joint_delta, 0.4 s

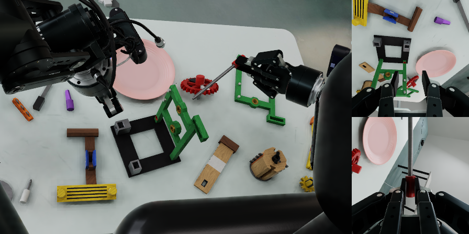R joints 59 -63 7 98 -20 11 6, 436 -188 238, 65 64 -41, 18 39 90, 15. L joints -110 33 31 -95 83 -32 -14, 376 98 202, 19 -34 -92, 93 37 5, 43. Camera 3 203 857, 42 -30 -85, -15 -95 27

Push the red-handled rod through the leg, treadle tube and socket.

R467496476468564525469485 L576447556619647593373501
